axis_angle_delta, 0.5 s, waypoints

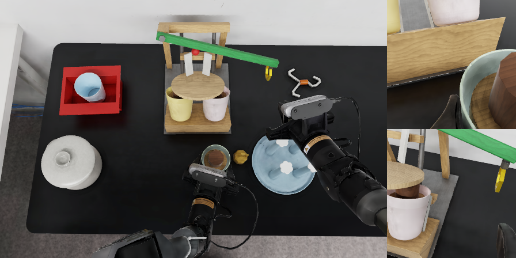R 385 -219 224, 80 20 -57, 25 -97 0, 7. L 293 -69 66, 84 -27 -46, -30 -95 1, 71. Camera 149 -6 859, 28 -1 -96, -2 -100 0

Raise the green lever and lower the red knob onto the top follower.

right position: 6.0 3.0 -2.8; rotation: 0.27 -0.65 0.71 14.8; gripper: 0.0
left position: 0.0 -1.8 6.7; rotation: -0.72 0.57 -0.40 10.3; gripper: 5.9
